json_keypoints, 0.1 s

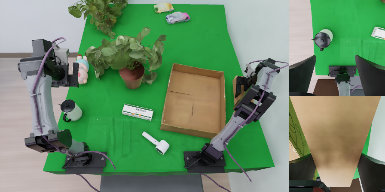R 330 -571 88, 14 -5 -99, -19 -98 2, 81. L 270 351 307, 47 0 -88, -1 -100 -1, 87. Camera -168 14 974, 49 -1 -87, -1 -100 1
{"right": {"points": [313.3, -565.3, 206.8, 339.5, -521.7, 87.0, 320.0, -620.6, 89.1]}, "left": {"points": [213.1, 351.1, 412.8, 269.6, 297.7, 306.9, 270.2, 404.7, 307.4]}}

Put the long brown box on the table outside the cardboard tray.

{"right": {"points": [310.7, -566.2, 173.9, 334.0, -539.5, 55.4, 324.0, -598.1, 55.2]}, "left": {"points": [213.0, 351.1, 413.0, 269.6, 297.8, 307.0, 270.2, 404.8, 307.6]}}
